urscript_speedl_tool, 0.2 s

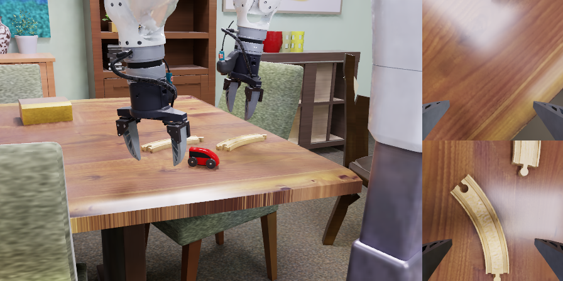R 75 226 1077, -13 99 1, -41 -6 91, 83. L -104 256 776, 8 99 6, 88 -4 -47, 82. Camera 313, 0 27 96, 100 -1 0

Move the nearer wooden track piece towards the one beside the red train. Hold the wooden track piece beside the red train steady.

speedl(in_tool([-0.005, 0.000, 0.008, 0.03, 0.13, -0.12]), a=5) # right
rq_move(81) # right
speedl(in_tool([0.031, -0.026, 0.002, -0.01, 0.26, 0.03]), a=5) # left
rq_move(82) # left
